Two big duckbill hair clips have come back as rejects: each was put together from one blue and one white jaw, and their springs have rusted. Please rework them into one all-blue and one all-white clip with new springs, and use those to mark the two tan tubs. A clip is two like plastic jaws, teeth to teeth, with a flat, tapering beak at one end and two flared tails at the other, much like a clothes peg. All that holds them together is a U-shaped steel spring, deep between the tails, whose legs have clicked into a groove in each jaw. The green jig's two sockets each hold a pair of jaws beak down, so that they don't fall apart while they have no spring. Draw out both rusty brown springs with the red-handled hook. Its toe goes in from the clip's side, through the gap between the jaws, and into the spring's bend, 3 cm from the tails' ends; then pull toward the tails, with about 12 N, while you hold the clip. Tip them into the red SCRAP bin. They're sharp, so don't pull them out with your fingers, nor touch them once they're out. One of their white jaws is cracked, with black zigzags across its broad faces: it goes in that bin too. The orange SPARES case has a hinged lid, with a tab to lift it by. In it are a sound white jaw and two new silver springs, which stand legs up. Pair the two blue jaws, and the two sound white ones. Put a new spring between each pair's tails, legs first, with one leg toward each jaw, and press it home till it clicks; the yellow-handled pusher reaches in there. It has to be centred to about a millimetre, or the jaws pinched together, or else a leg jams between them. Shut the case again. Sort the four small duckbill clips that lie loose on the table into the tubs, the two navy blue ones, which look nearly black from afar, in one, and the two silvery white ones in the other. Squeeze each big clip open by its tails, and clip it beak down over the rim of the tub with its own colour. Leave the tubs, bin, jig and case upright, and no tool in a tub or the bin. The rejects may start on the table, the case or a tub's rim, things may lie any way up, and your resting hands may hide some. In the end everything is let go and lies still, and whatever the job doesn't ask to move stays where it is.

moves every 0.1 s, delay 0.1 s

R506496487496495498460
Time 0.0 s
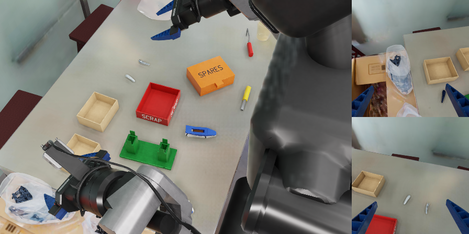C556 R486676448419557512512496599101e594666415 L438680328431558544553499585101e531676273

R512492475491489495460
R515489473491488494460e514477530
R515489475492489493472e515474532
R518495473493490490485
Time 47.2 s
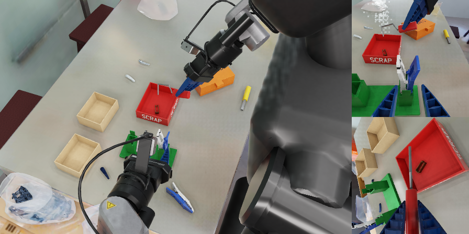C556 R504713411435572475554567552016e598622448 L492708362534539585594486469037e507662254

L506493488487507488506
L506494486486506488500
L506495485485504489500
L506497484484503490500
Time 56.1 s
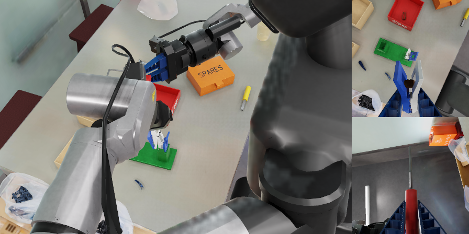C556 R475670390418498444506599488016e585635446 L485668356508588548599487507019e474602259

L486498515512510511490e503513490
L484500515512509512490e503514491
L486500515511509512490
L486500514510509513490
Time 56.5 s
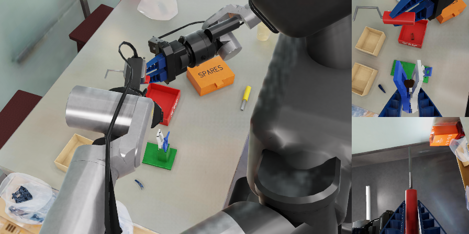C556 R475670390417497444505599487016e585635446 L479667363501579562599506492019e475606255

L485501514510508513490
L486502514510508513490
L485502514509508514490
L485502514509508514490
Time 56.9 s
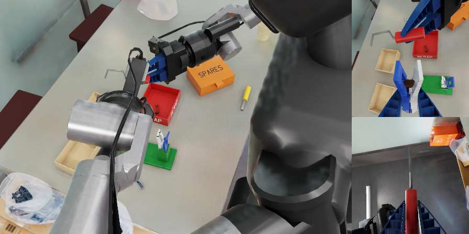C556 R475670390417497444505599488016e585635446 L472667369494568573594528482019e476610254

L486502514509508515490
L486503513508507515490
L487503513507507515490
L487504514507507515490e503522501
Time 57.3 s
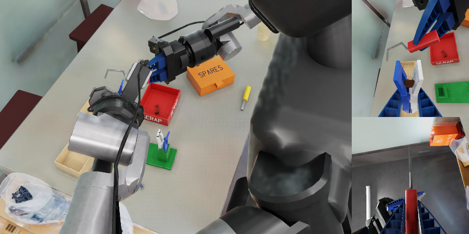C556 R475670390417497444505599488016e585635446 L466667375488556582582552477019e477616253

L487505514507507516490e503525502
L486504514508506516490
L486504514507505516490
L486505514507505516490
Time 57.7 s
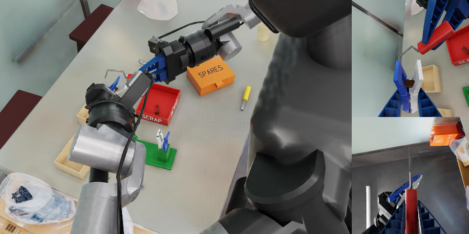C556 R475670390417497444505599487016e585635446 L461668380485545588567570476019e478624254

L487504513507505517490
L488505511506505517490
L494503507503503509490
L495503505503502510490
